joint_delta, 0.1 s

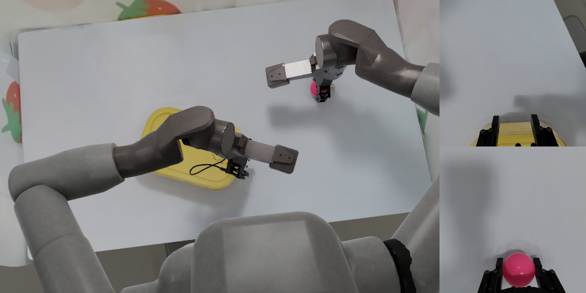R joints 84 53 -112 -94 15 43 58, 400 -285 21, -1 -7 -100, 99 -10 -1, 42. L joints -61 23 85 -111 -2 53 -67, 240 -61 74, -17 -30 -94, -88 48 1, 46. Camera 110 32 1080, 18 -4 -98, -20 -98 0

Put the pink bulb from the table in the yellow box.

R500500500500500500500486 L496508508503495490507499
